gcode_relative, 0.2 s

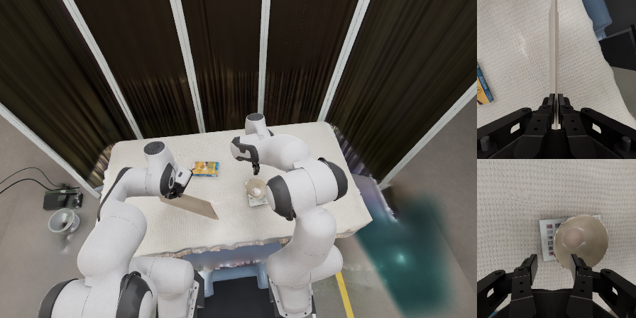R 495 -140 150, -17 -1 -98, -98 -4 17, 42. L 337 211 254, -4 -3 -100, -92 40 2, 4. Camera -156 -42 1256, 54 -1 -84, -7 -100 -3

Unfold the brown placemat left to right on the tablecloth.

T2 G91 G1 X-1.2 Y28.6 Z8.5 A-1.2 B3.0 C12.2 S0.5
